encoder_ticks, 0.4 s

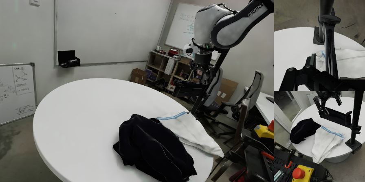R joints -15 22 -11 -123 -39 135 -55, 451 -320 266, -26 -43 -87, -87 50 1, 88. Camera 379 456 408, 44 -80 -40, -78 -56 27
1874,2301,1920,651,1605,3580,1427,88

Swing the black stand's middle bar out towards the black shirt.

1873,2311,1918,665,1596,3583,1426,88
